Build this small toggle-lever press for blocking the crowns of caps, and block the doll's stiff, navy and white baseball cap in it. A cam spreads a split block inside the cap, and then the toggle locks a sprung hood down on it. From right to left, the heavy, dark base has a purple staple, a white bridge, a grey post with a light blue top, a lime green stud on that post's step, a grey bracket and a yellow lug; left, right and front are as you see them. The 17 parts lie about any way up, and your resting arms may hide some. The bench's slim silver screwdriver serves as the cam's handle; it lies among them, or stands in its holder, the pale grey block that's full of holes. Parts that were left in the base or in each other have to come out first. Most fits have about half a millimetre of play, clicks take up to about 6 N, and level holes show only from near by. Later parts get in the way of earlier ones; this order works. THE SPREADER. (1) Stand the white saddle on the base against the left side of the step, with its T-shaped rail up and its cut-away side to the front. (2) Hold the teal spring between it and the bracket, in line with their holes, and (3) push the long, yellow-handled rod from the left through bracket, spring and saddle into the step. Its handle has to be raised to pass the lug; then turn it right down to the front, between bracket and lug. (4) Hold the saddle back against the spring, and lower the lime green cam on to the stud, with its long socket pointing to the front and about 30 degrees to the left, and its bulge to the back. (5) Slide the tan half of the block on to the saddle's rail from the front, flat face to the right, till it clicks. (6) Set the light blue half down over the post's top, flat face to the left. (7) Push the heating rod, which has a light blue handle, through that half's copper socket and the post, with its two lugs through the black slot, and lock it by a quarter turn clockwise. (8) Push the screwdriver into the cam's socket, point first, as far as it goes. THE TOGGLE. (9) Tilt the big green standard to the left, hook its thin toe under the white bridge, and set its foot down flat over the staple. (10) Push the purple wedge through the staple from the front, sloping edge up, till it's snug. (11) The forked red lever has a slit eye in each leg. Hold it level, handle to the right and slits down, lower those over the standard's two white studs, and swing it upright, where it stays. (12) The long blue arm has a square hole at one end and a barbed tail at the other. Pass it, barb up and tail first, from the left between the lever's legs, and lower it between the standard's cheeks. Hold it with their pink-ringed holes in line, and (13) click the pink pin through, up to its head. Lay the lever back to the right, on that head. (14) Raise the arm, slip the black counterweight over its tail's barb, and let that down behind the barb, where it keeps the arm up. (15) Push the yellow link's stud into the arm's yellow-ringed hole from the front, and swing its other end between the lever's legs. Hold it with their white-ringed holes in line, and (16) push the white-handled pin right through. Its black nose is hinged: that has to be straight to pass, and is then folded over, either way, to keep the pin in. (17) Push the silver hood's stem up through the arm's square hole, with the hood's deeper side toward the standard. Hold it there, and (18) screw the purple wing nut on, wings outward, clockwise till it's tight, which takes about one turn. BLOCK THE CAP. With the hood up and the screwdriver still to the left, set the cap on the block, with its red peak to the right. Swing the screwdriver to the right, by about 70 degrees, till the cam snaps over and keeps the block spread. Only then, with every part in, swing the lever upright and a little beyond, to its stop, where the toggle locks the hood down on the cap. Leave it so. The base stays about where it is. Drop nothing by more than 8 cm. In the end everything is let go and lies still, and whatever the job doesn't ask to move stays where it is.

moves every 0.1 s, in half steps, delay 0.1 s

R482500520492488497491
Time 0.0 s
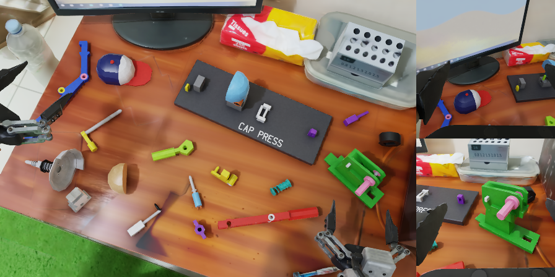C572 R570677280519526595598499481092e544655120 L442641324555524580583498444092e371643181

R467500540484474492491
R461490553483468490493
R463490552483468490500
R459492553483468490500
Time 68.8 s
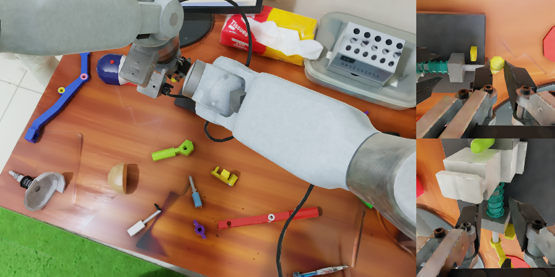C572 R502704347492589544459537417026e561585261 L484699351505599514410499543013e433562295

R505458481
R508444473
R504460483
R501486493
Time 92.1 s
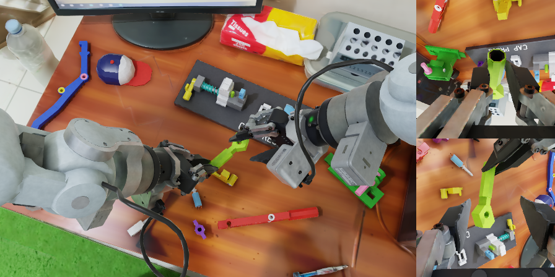C572 R514658297440580506434446552049e583539228 L505671294554581522438521576017e402544279

R497516493494510507500e546538492
R493512494493512509500
R490512496492512507500
R496512495493508505500e528528495
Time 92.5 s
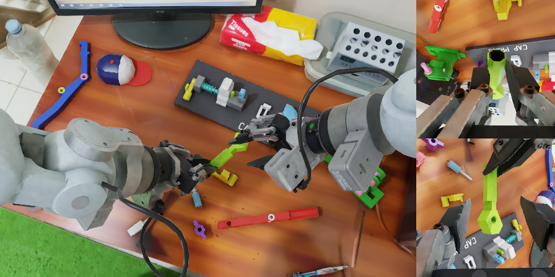C572 R513661296437577508441446560049e588544228 L505671294554581522438521576017e402544279

R500508496e526526494
hold
hold
hold
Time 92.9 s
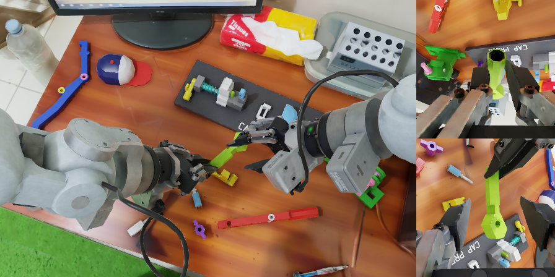C572 R513662295436577507442446561049e590546227 L505671294554581522438521576017e402544279

hold
R490514502500500500484
R483524501499500498484
R481524497499500498488
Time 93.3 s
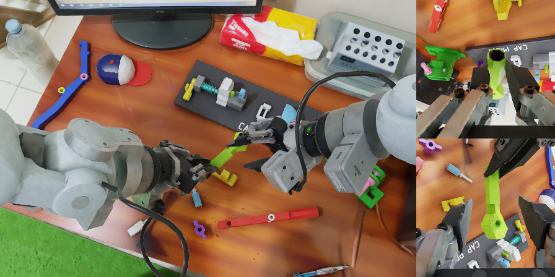C572 R512663296437577508442446562042e591547228 L505671294554581522438521576017e402544279

R482518499e519532505
R485518500e525538503
R485512500
R487510501
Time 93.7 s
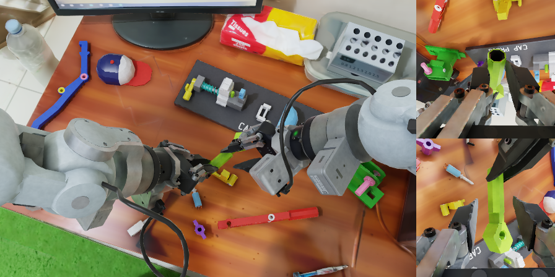C572 R509667295437578507442447562034e592552230 L505671294554581522438521576017e402544279

R490510502
R489512500e510522504
R490512502e514526503
R492508501
